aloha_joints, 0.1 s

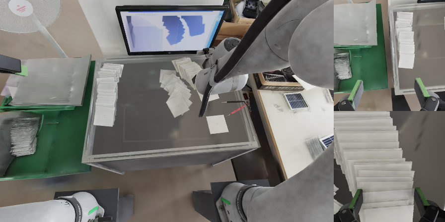R joints 5 27 0 -134 -4 178 -5, 573 -252 21, 28 2 -96, 25 -97 5, 90. L joints 5 -63 7 -161 2 126 11, 345 362 398, 47 -1 -89, -1 -100 0, 91. Camera 75 -2 718, 43 -5 -90, -6 -100 3
[0.079, -1.098, 0.123, -2.805, 0.035, 2.190, 0.193, 1.00, 0.092, 0.474, -0.006, -2.346, -0.063, 3.104, -0.079, 0.99]

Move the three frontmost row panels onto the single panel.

[0.079, -1.098, 0.123, -2.805, 0.035, 2.190, 0.193, 1.00, -0.007, 0.480, 0.080, -2.335, -0.050, 3.084, -0.130, 0.99]
